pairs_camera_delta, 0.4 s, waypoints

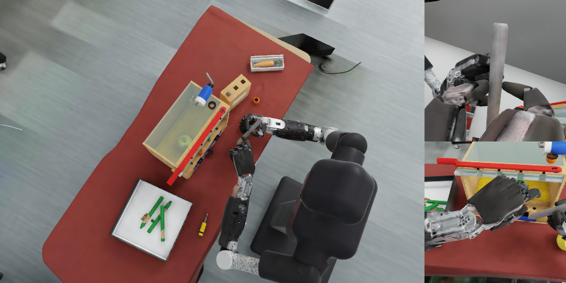R 145 -40 1233, -38 48 -79, -72 -69 -7, 15, tips 19 19 141, 20 60 144, 4 36 87, -12 31 84, -31 30 83. L 109 4 1212, -4 -74 67, 15 -67 -73, 36, tips 14 15 141, 13 74 147, 15 37 84, 30 31 80, 47 27 75. Camera 1409, 0 -23 -97

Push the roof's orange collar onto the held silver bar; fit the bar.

R: position x=+0 y=+0 z=+0 grip=-15 thumb thumb_x=+0 thumb_y=+0 thumb_z=+0 | L: position x=-31 y=-59 z=-18 rotation rx=-13.7 ry=-25.4 rz=+10.5 grip=+8 thumb thumb_x=+0 thumb_y=+0 thumb_z=+0 index index_x=+0 index_y=+0 index_z=+0
